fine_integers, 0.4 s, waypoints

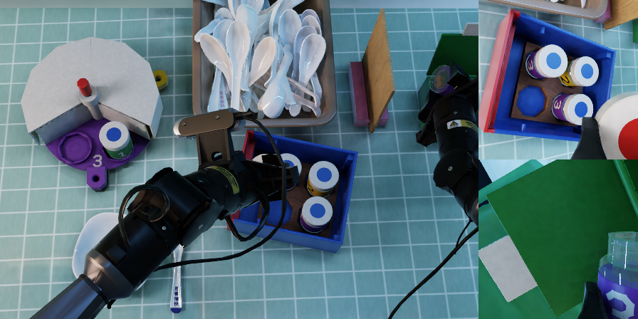R 496 -289 125, 87 -14 -48, -37 47 -80, 44. L 314 5 241, 42 -44 -79, -3 -88 48, 46. Camera 53 40 1034, 33 0 -94, -1 -100 0
49610,-28930,12478,-10377,19058,-7852,4427,31354,517,24059,25856,1114,5760,4620

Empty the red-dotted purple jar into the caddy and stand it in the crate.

50653,-30542,12876,-2518,21034,-4302,0,31347,517,24054,25857,1115,5758,63
